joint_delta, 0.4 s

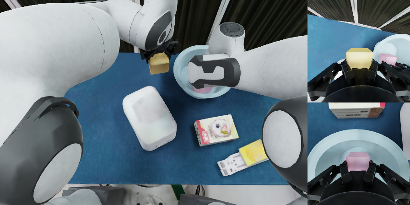R joints -2 21 9 -129 -6 148 131, 537 -183 61, -1 0 -100, -27 96 0, 60. L joints -17 16 -6 -114 2 130 -84, 556 22 181, 0 0 -100, 27 -96 0, 63. Camera 114 2 849, 37 3 -93, 9 -100 1

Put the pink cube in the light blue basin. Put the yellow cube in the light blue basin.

R504499497501502502499460 L499498500496499503500460
